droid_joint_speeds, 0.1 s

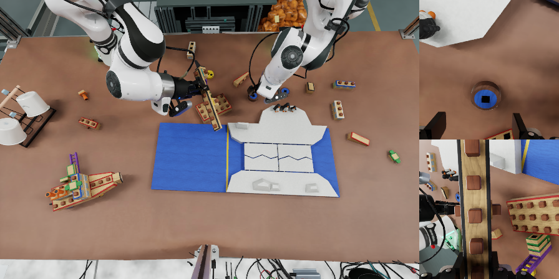R joints 11 16 30 -113 51 123 -7, 379 -8 252, -38 64 -67, 9 -69 -72, 32. L joints -39 1 0 -148 -19 138 -42, 283 251 90, -25 -7 -96, 31 -95 -1, 77. Camera 826 30 936, -33 -2 -94, 0 100 -2

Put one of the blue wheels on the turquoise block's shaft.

[0.00, 0.00, 0.00, 0.00, 0.00, 0.00, 0.00, 1.00, -0.09, 0.23, -0.01, -0.03, -0.16, 0.28, 0.08, 0.13]
